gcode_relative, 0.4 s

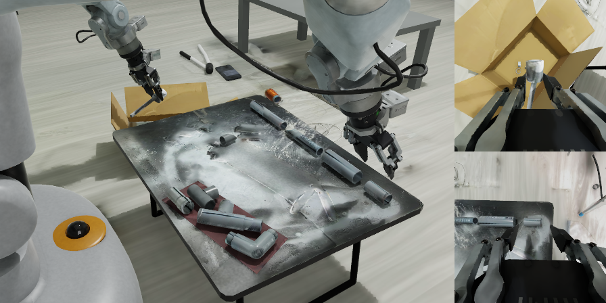R 633 -212 343, 45 0 -89, -2 -100 -1, 63. L 496 539 213, 38 -1 -93, 36 -92 15, 32. Camera 28 -651 823, 44 72 -54, 85 -52 0

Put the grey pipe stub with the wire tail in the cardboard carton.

T1 G91 G1 X0.0 Y0.0 Z0.0 A0.0 B0.0 C0.0 S64.0
T2 G91 G1 X4.4 Y10.5 Z-44.7 A-1.2 B-0.9 C5.3 S14.4
